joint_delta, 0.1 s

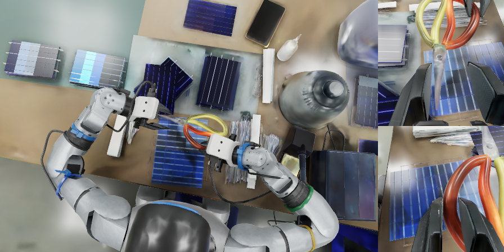R joints -35 -63 32 -38 52 40 34, 200 -28 130, 7 79 -61, 99 -11 -3, 15. L joints -39 65 -21 -10 -34 27 -75, 252 82 156, -3 -83 -55, -100 3 1, 36. Camera 141 1 864, 15 3 -99, 19 -98 0

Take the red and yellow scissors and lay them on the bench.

R493503503496498504496485 L493498499506500500495501
